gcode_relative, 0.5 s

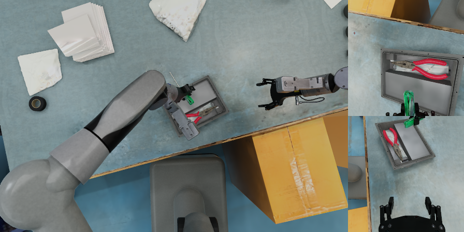R 495 -234 115, -3 64 -76, 100 4 0, 69. L 503 36 89, 8 -41 -91, -53 76 -38, 21. Camera 381 81 908, 6 0 -100, -2 -100 0

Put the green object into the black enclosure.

T1 G91 G1 X0.0 Y0.0 Z0.0 A0.0 B0.0 C0.0 S69.4
T2 G91 G1 X48.5 Y-45.5 Z7.0 A-3.5 B8.4 C34.7 S0.0
